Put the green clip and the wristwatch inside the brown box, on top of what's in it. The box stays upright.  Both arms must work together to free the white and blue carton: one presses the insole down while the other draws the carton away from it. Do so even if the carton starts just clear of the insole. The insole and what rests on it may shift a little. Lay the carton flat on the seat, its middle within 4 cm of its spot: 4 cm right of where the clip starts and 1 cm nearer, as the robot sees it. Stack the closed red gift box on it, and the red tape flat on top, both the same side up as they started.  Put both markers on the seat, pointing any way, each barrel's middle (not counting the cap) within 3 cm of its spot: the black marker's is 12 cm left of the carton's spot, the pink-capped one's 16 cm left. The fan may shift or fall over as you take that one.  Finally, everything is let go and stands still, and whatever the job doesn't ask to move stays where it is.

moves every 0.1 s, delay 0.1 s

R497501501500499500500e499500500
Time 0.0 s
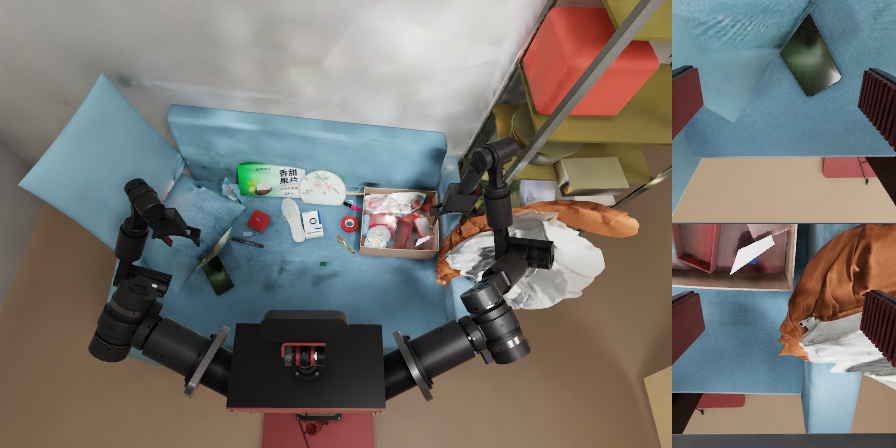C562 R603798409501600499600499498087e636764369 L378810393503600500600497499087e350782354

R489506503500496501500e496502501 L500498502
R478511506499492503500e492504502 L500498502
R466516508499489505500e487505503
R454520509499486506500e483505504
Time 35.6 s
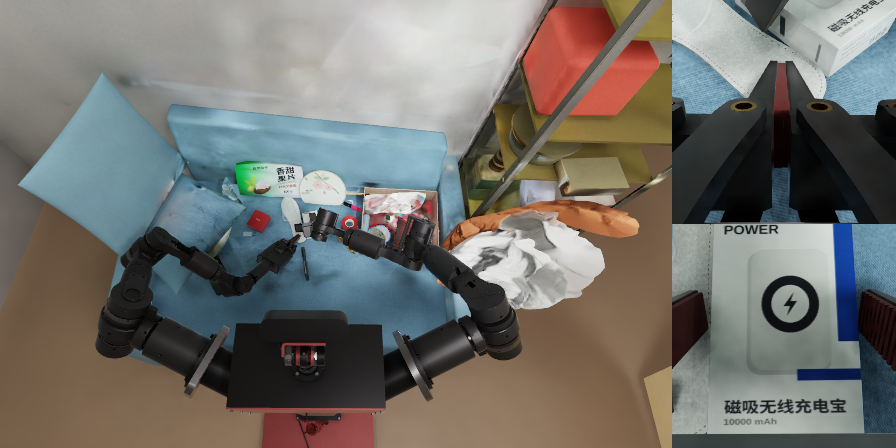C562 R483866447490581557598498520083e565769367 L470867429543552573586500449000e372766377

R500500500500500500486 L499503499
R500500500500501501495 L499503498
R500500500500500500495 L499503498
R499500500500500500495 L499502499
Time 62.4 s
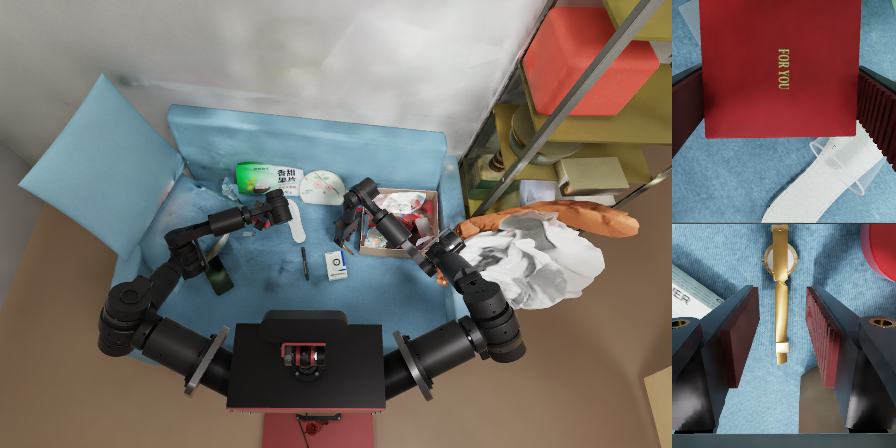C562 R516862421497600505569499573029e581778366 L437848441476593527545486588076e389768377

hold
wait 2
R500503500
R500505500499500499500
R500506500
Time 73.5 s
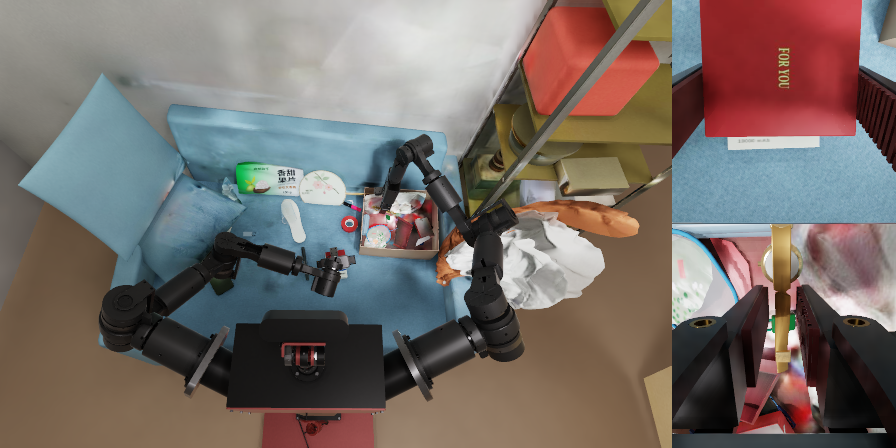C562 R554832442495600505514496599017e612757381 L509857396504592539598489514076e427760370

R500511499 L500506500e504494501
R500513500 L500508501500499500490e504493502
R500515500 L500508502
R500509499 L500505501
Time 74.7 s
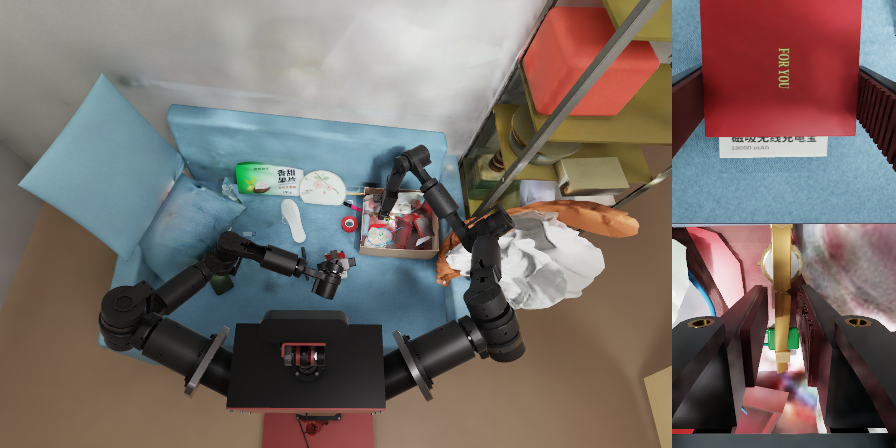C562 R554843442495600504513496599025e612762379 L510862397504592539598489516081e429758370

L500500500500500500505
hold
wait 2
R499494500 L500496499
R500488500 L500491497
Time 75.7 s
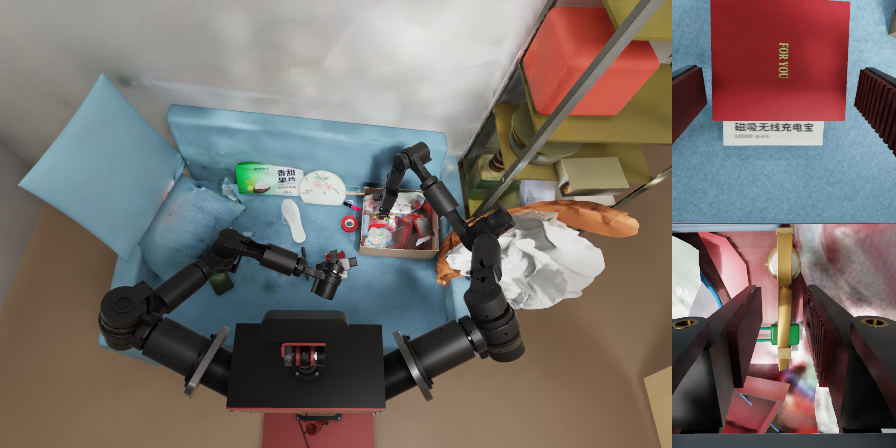C562 R554839441495600504513497599025e611760380 L510858395504592538598489516084e429756371

R500485501 L500488498
R500489501 L500492499
R500489501500500500540 L500493499
R499487500500500500540 L500493498
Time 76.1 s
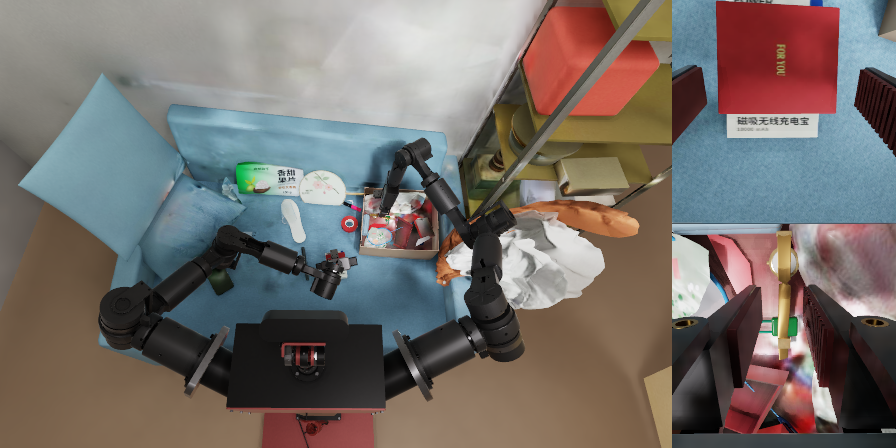C562 R554834441495600504513497599035e612758381 L510854394504592539598489515084e429753373

R499485500500500500540 L500492498e503489504
R499485500500500500531 L500491498e503488504
R499488501500500500519 L500492500
R499488501500500500510 L500493500
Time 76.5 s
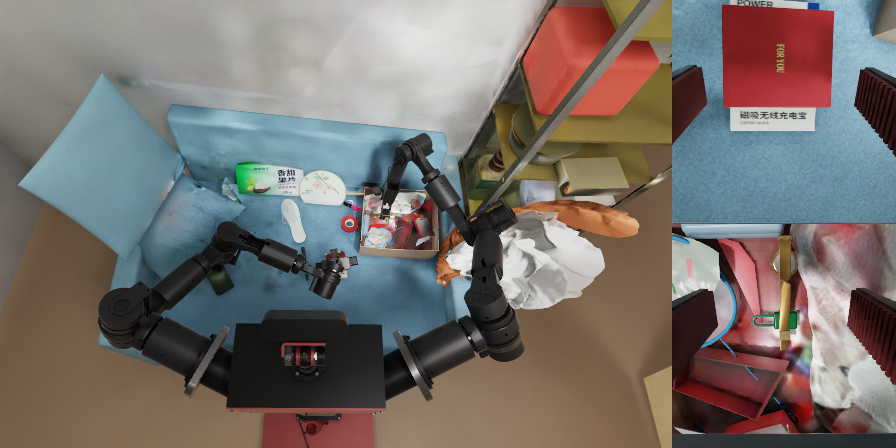C562 R553828441495600503513497599084e611756382 L510851393504592539598489515084e429750374

R499486500 L500492500
R499485500 L500490500
R499485500 L500490500
R499489501 L500493500
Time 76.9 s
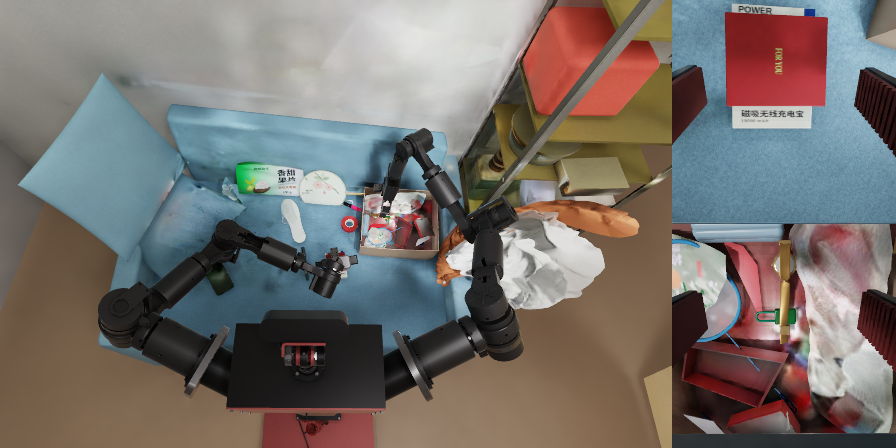C562 R553823441495600503513497599085e611754383 L510848393504592539598489515084e429748375

R500495501 L500497500e502492502
Le502493501
hold
hold
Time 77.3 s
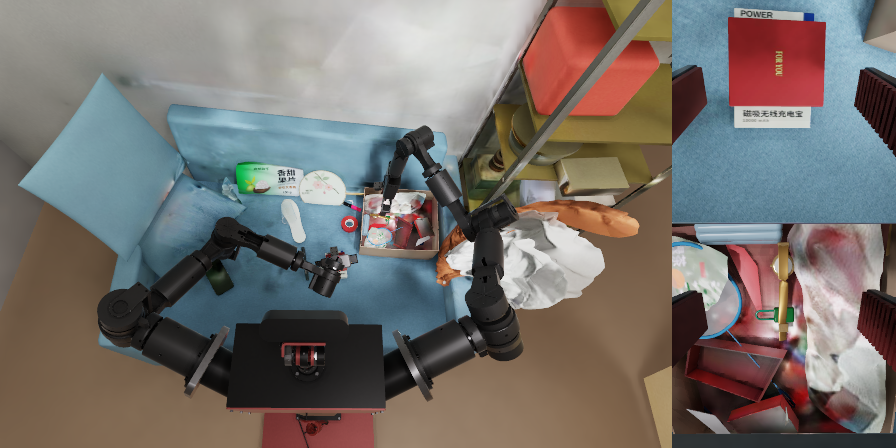C562 R553821441495600504513497599085e611753383 L509847393504592539598489516084e429747375

hold
L496501500499500500500e496502502
L486502500496502500500e482510506
L472502503494503500500e462521511
L456500509493502499500e443530512
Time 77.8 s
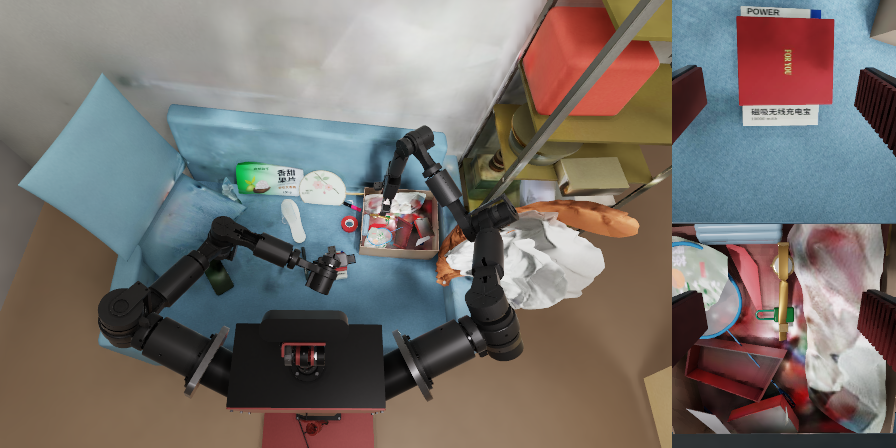C562 R553821441495600504513497599085e611753383 L504847393505594534599490513084e420751377

L442496518493501498500e427535509
L427491529495499497500e415535502
L414486538499497497500e408532493
L403481543503496499500e408526484
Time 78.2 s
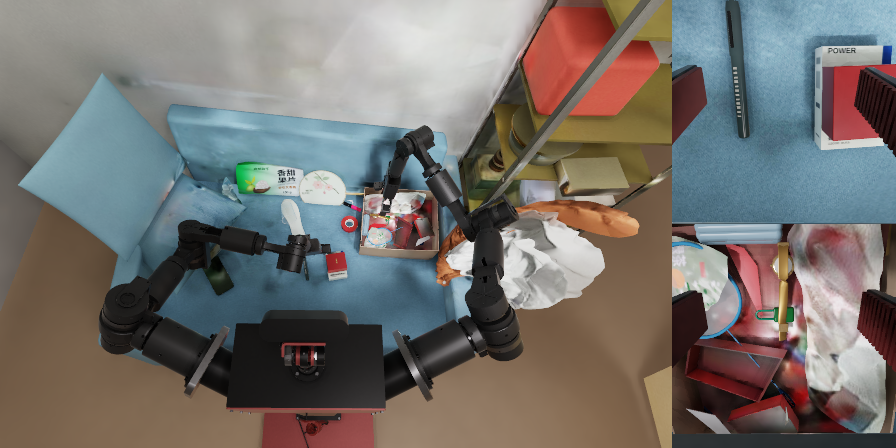C562 R553821441495600504513497599085e611753383 L477843404509595528599488511084e391763378

L398478542506496501500e415518478
L404477536507495502500e427510476
L421479527506495503500e445504479
L450486515504497503500e468501486
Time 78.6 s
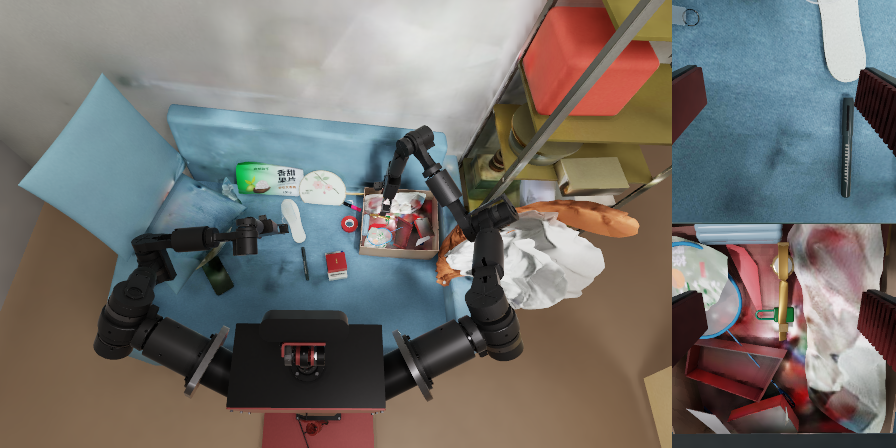C562 R553821441495600504513497599085e611753383 L440833420504593537598489515084e363769372

L479495506e487500494
L496500500
hold
hold
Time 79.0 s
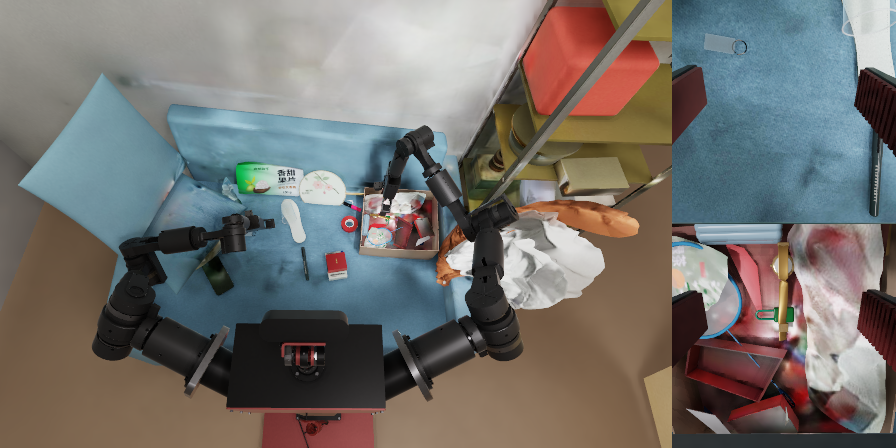C562 R553821441495600504513497599085e608754383 L435832421503592539598490516084e357769369

hold
R490506503501501501500e493504499
R467522508502503502500e474512498
R442539509502503503500e453518496
R428548503502502502500e441520492
R430544497503501501500e443516489
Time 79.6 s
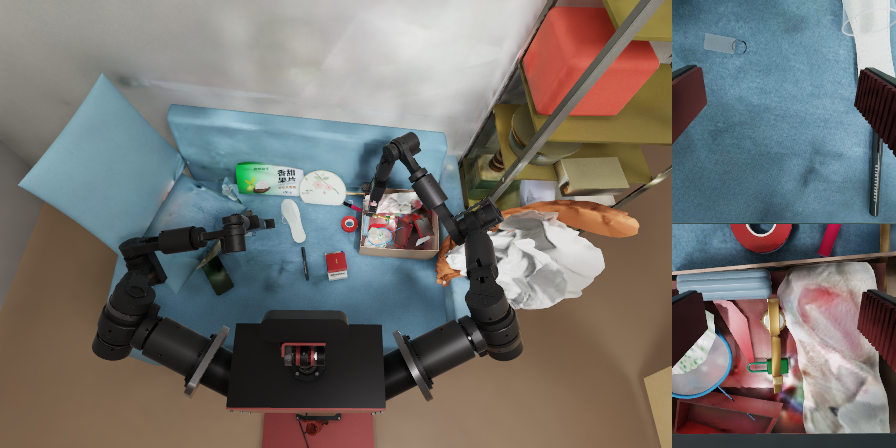C562 R534834446492599508518494598085e598758382 L435832421503592539598490516084e357769369

R451530493e461510491
R478513495e483504495
R494503498
hold
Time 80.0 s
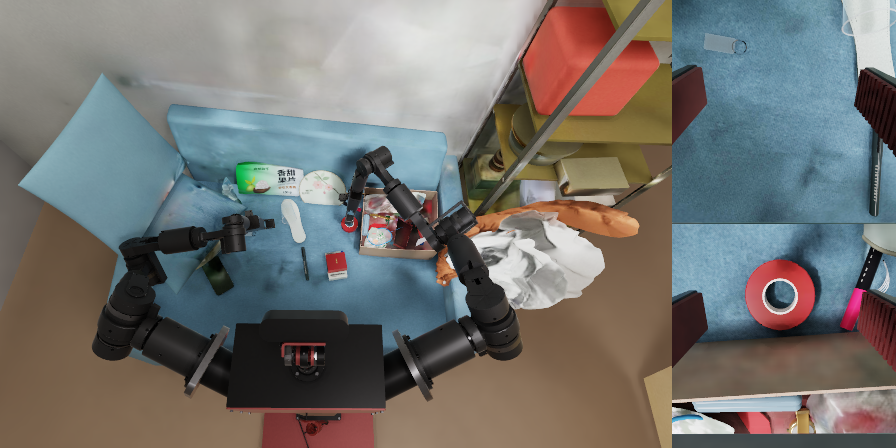C562 R521842444492599509517492598085e585762379 L435832421503592539598490516084e357769369

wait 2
R501519501e499506496
R503556502501501500500e496517489
R506566498e496520487
R505538495e497511492
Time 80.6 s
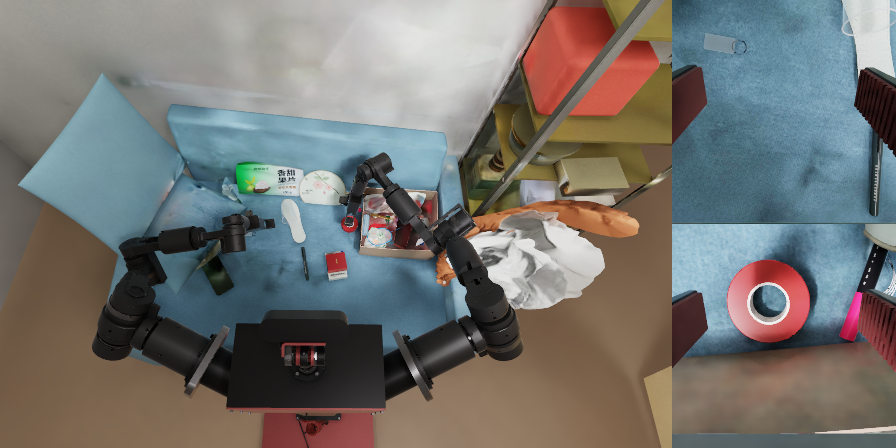C562 R523859445492599510519491598085e585765378 L435832421503592539598490516084e357769369

R501510497
hold
hold
hold
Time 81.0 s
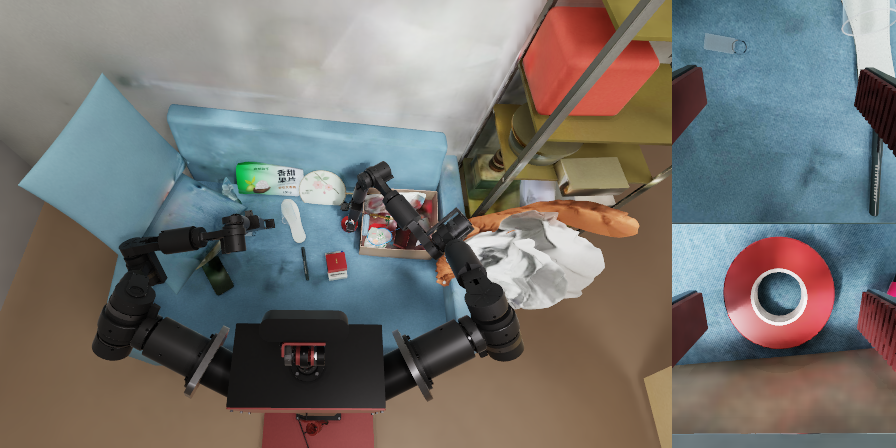C562 R524861444493599510519492598085e584767376 L435832421503592539598490516084e357769369

hold
R499506500500503501500
R498512501500507502500
R498511500499506502500
R498510499499504502500
R498511500500505502500
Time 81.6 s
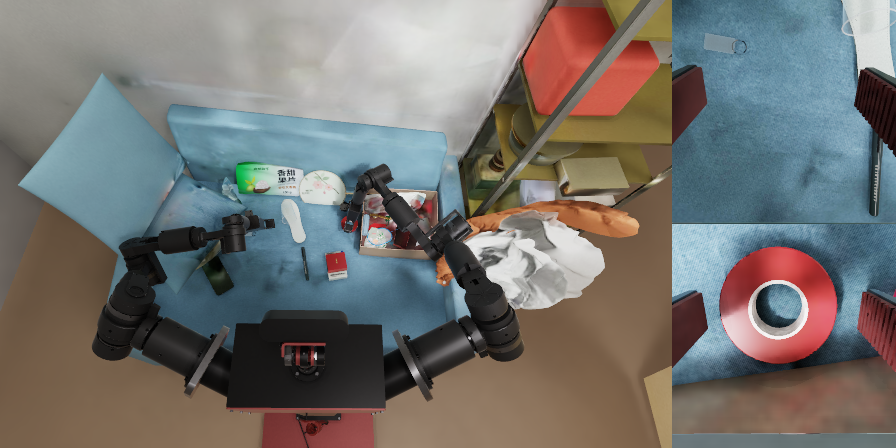C562 R522864445490599511526492596085e584768375 L435832421503592539598490516084e357769369

R499509499500503501500
R500507499
R500503500500500500477
R500501500500500500477
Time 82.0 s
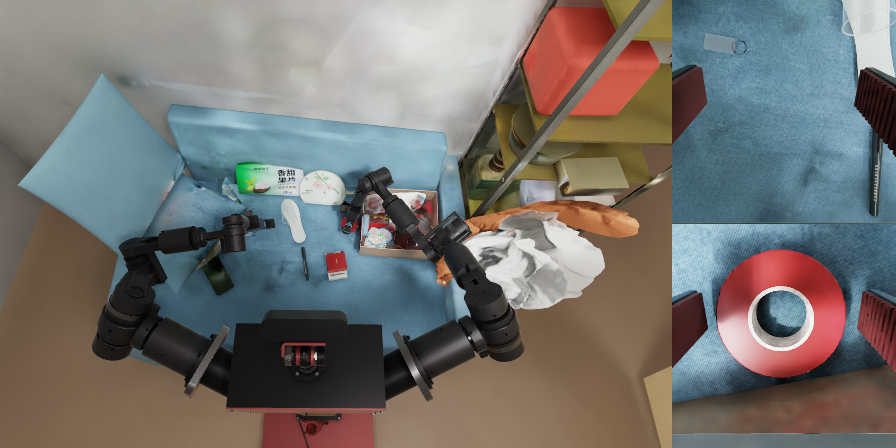C562 R522867445490599511529492595080e583769374 L435832421503592539598490516084e357769369

R500500500500500500483
hold
hold
hold
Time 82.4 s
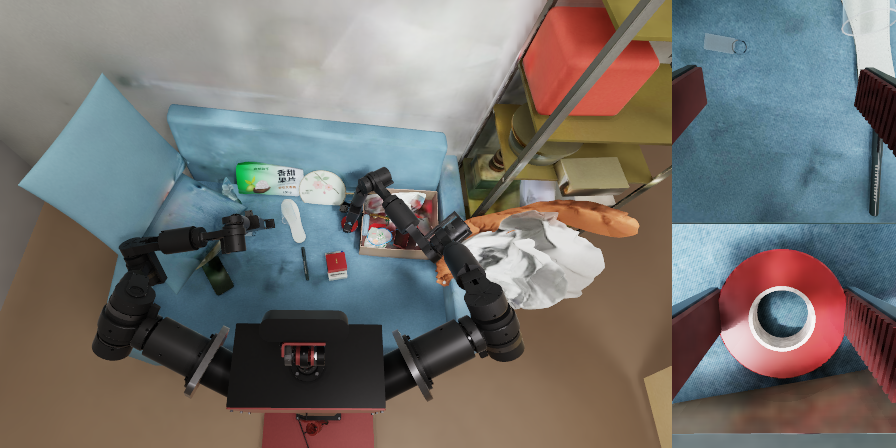C562 R522867445490599511529492595067e584769374 L435832421503592539598490516084e357769369

R500494500500500500504
R500488500
R500488500
R498488500
R496487500
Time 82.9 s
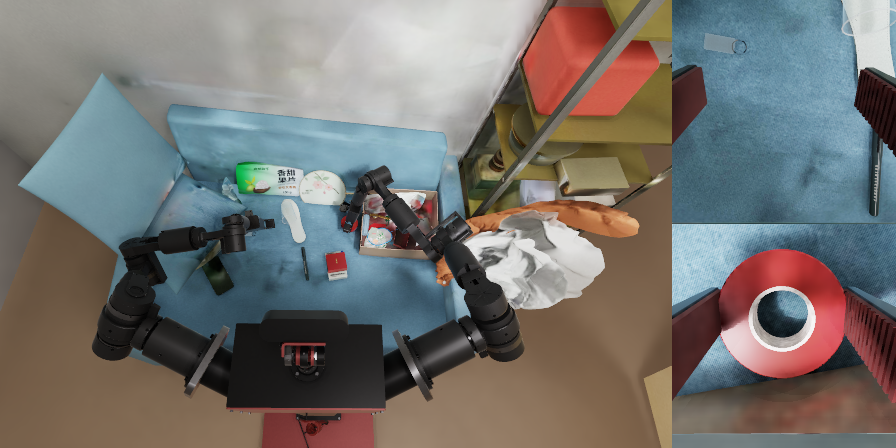C562 R521864444490599510529493595067e584769374 L435832421503592539598490516084e357769369

R495486499
R497491500
R495492499
R493490498
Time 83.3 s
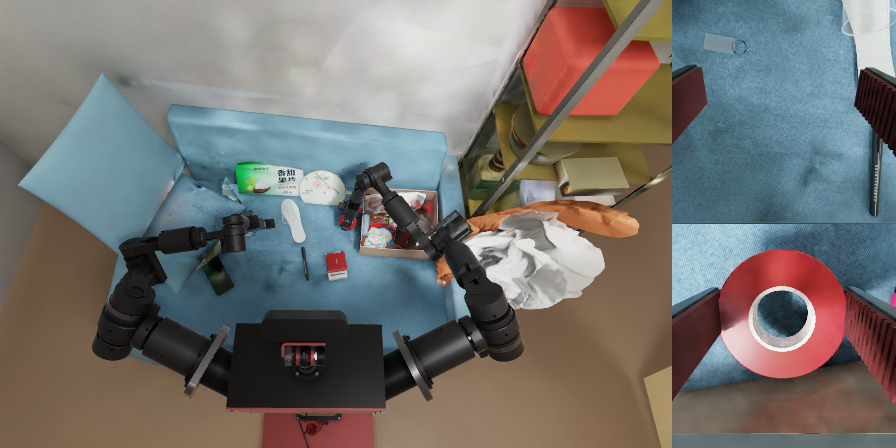C562 R520860444490599510529493595067e584768375 L435832421503592539598490516084e357769369

R491487498
R494491499
R498497500
hold
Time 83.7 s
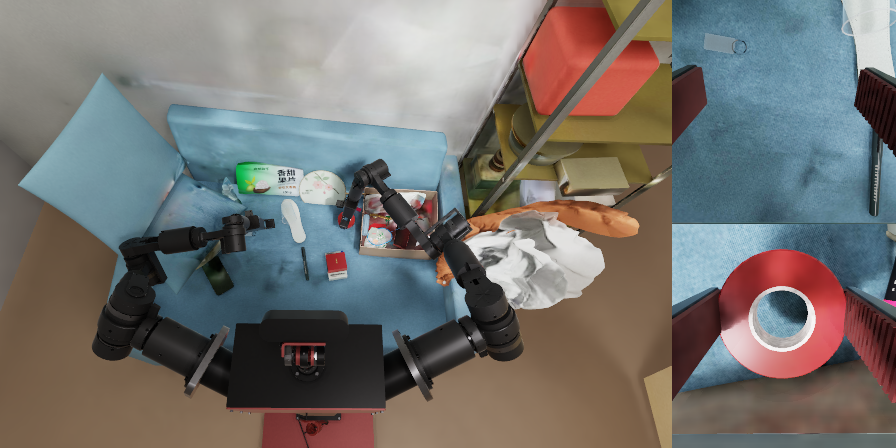C562 R518856444489599511530493595067e583767376 L435832421503592539598490516084e357769369

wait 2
R498499497e499500500
R495497490500502500500e501502498
R492494480500503500500e504506496
R488492470500503500500e507510494
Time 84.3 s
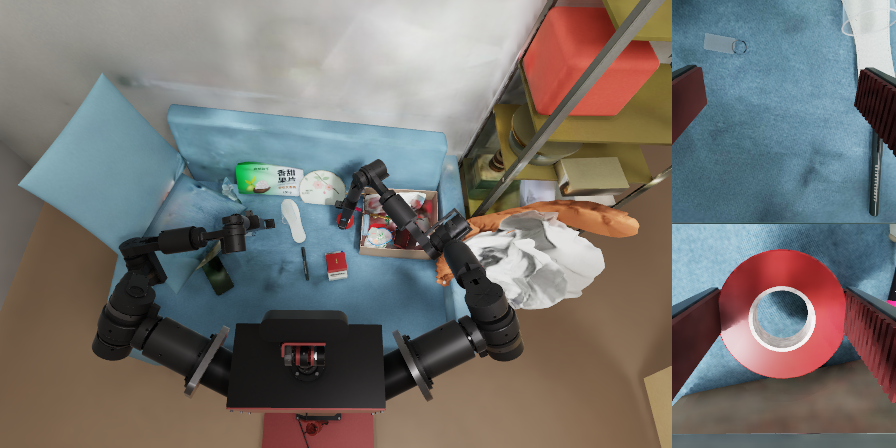C562 R516854440490599511533493594067e584768375 L435832421503592539598490516084e357769369

R487491460500503500500e509513492
R487491451501503500500e511514490
R489491445500504500500e512515489
R492491442500503500500e511514489
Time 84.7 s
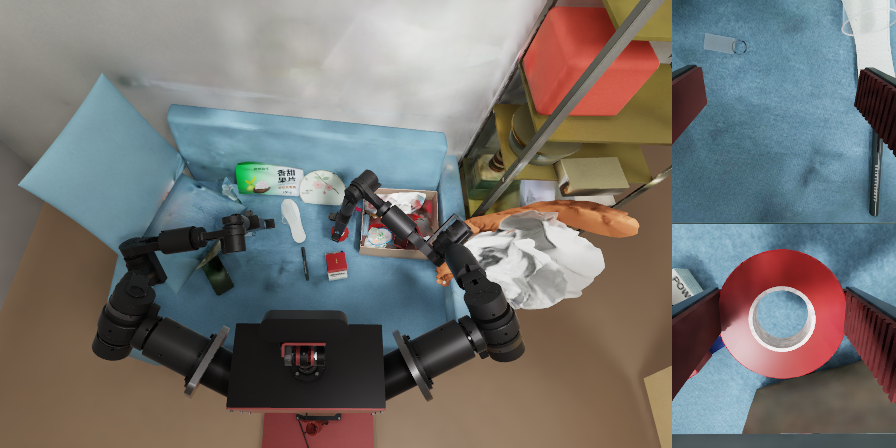C562 R510850421490599512540493591067e587773371 L435832421503592539598490516084e357769369

R494492444500502501500e511513489
R497493450500502501500e511511490
R500495460e508508493
R501497475e505505495
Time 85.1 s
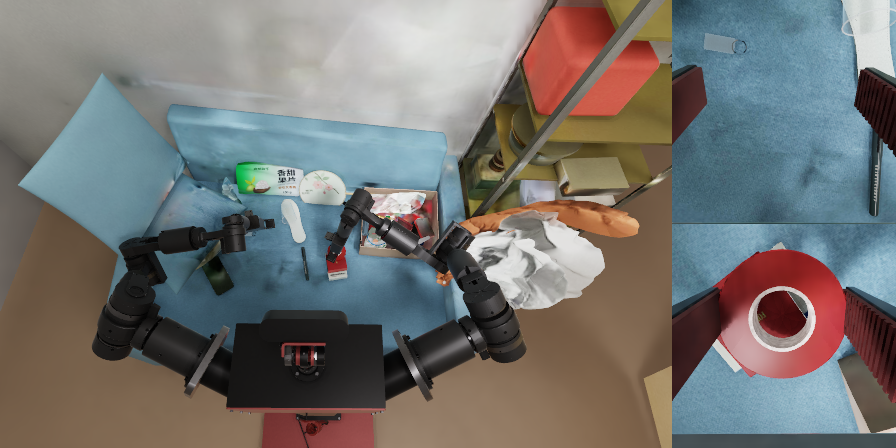C562 R508847400490599512543494590067e591778368 L435832421503592539598490516084e357769369

R501499490e502502498
hold
hold
hold
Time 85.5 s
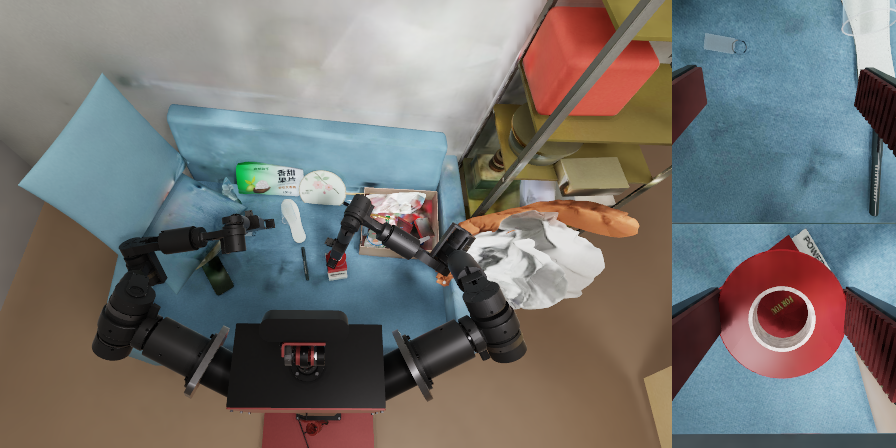C562 R508847398490599512543493590067e592779367 L435832421503592539598490516084e357769369

hold
R499506500499501500500
R498512500
R498512500
R498510500
R498509501
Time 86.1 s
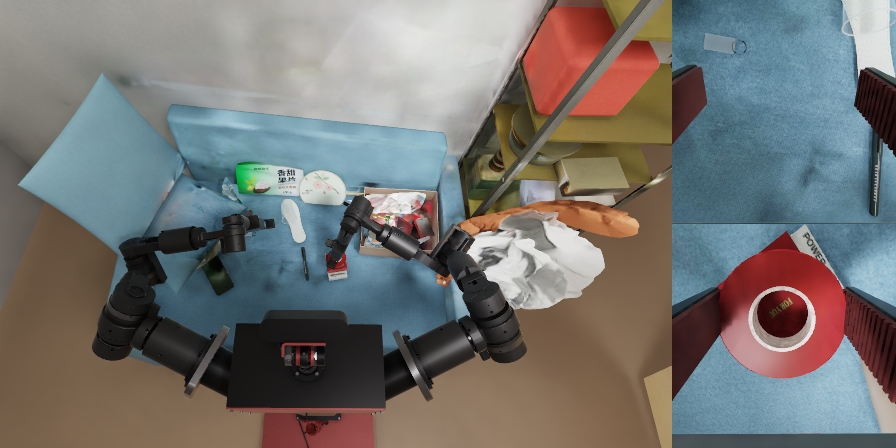C562 R508851399490599512544494590067e592779366 L435832421503592539598490516084e357769369

R499508500
R500506500
R500503500500500501520
R500501500500500501520
